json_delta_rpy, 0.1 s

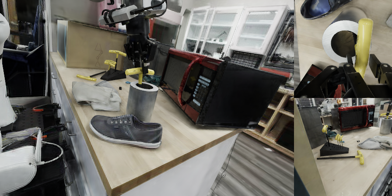R 436 -254 202, 21 -14 -97, -15 97 -18, 34. Camera 139 -658 297, 61 71 -36, 79 -58 19

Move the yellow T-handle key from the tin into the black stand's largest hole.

{}
